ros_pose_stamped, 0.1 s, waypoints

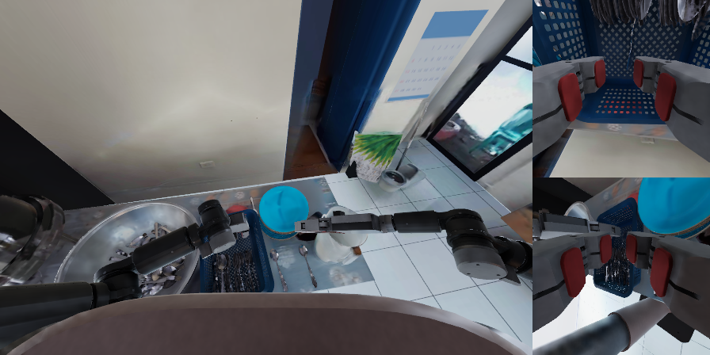R 357 -121 313, 25 73 -64, 20 -69 -70, 26. L 407 136 111, 21 -4 -98, -19 98 -8, 46. Base. Head 0 50. Camera 78 0 943, 63 0 -77, 0 -100 0
right_pose: {position: {x: 0.3575, y: -0.1207, z: 0.3132}, orientation: {x: -0.905, y: -0.042, z: -0.154, w: 0.394}}
right_gripper: {position: 0.0260}
left_pose: {position: {x: 0.4074, y: 0.1362, z: 0.1109}, orientation: {x: -0.098, y: 0.990, z: -0.032, w: 0.101}}
left_gripper: {position: 0.0463}
base: {forward: 0.0000, left: 0.0000, turn_left: 0.000}
head: {pan: 0.001, tilt: 0.878}

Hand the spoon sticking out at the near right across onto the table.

right_pose: {position: {x: 0.3569, y: -0.1202, z: 0.3131}, orientation: {x: -0.907, y: -0.037, z: -0.154, w: 0.391}}
right_gripper: {position: 0.0301}
left_pose: {position: {x: 0.4044, y: 0.1407, z: 0.0982}, orientation: {x: -0.097, y: 0.990, z: -0.020, w: 0.104}}
left_gripper: {position: 0.0426}
base: {forward: 0.0006, left: 0.0008, turn_left: 0.000}
